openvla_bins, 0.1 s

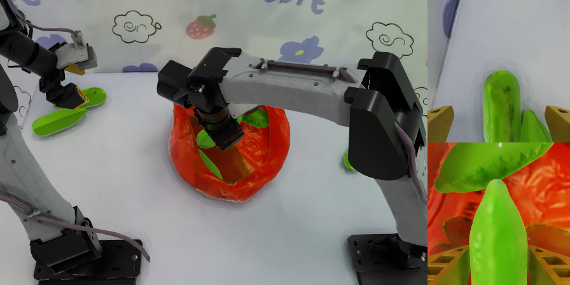R 17 -30 684, 13 23 97, 60 76 -26, 48. L -316 -137 709, 41 30 86, 29 86 -43, 85. Camera 644, 3 -46 -89

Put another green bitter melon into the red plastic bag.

128 129 130 128 129 128 100 128 133 135 128 128 128 228
